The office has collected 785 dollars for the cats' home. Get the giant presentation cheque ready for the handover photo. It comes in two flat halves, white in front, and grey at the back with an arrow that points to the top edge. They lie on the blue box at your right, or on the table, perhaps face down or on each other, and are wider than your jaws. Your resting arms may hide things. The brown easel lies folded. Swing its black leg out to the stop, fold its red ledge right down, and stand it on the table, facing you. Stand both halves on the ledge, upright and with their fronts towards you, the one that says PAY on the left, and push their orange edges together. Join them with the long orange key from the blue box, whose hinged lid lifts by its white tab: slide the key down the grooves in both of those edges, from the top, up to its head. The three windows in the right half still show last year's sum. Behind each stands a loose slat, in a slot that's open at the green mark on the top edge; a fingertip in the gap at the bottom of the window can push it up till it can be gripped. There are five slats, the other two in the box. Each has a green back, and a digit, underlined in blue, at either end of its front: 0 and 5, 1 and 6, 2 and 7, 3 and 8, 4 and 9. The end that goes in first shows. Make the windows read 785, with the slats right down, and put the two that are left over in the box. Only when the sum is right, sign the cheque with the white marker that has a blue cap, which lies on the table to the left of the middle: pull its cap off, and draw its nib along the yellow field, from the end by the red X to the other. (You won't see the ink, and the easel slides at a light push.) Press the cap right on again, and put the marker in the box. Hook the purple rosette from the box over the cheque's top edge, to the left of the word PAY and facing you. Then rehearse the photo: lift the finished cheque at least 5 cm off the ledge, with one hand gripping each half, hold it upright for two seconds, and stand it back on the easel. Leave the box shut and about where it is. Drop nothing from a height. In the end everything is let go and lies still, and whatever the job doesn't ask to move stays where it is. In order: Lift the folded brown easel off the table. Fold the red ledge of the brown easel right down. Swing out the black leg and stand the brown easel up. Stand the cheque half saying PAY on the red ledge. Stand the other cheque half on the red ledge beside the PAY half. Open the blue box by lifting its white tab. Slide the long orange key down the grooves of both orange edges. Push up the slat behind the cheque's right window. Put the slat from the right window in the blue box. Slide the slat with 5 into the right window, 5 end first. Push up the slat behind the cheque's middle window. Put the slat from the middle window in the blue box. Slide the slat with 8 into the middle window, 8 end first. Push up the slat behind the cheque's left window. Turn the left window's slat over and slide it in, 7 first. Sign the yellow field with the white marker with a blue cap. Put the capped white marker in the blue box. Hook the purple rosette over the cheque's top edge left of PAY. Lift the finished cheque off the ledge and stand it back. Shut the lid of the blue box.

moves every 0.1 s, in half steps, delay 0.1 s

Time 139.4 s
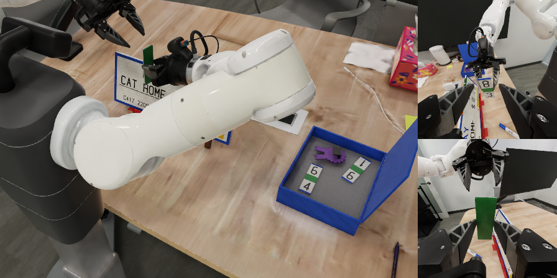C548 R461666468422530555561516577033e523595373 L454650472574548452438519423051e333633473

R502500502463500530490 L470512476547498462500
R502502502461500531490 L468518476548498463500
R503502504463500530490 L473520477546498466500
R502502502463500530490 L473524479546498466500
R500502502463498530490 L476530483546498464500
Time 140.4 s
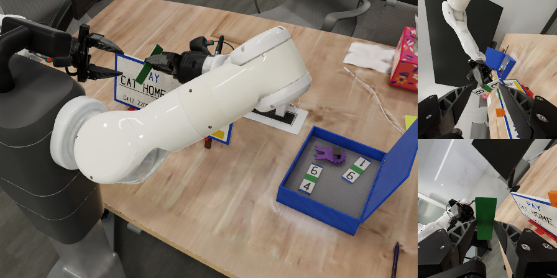C548 R461665468409514538529588538033e524603386 L445661462598512483485598484051e311633448

R500504502465498526490 L492538493540498467500
R500504502468498523490 L496538493535498470500
R502502502477500517490e504520511 L499526496526500478500
R502502500484500513490e505516505 L501522496518500486500
R502498502493500508490 L502508498509498492500
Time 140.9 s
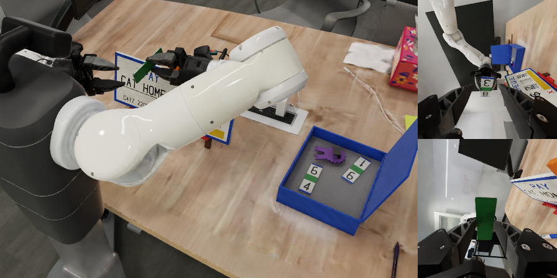C548 R461665468406505535511598514033e524606391 L444668462599493485509599514051e313635452

L502504498
hold
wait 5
L518494496
L532492495
L535488491
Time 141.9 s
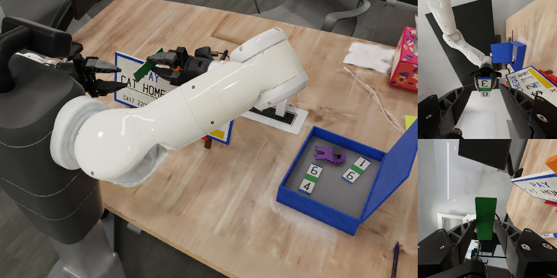C548 R462665468406505535510599514033e525607391 L447668462599493486509599514051e315637454

L527490492
L523492495500500498494
L520494496500500500494
L517496494
L516494497
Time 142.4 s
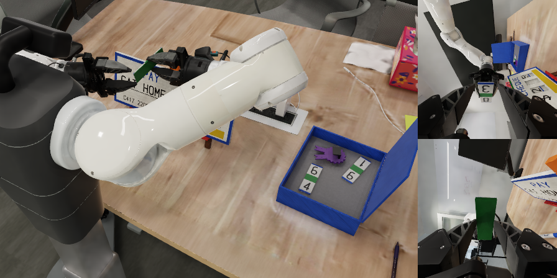C548 R461665468406505534510599514033e525607391 L453667460599493486509599513046e318639458

L516496497
L516496497
L510498498
L504498499500500500460
L502498502500500500460
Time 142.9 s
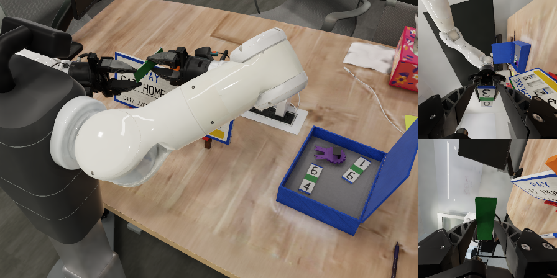C548 R461665468406505534510599514033e525607391 L455667460599492486510599513033e320641460

L500498502500500500467
L500498502500500500467
L500498502500500500467
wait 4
R500502500500500500516
R500502500500500500516
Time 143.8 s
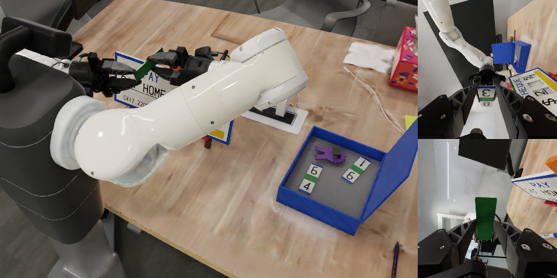C548 R462665468406505534510599514040e525607391 L455666460599492486510599513033e320641460

R500502500500500500513
hold
hold
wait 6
R526498488
R551498479
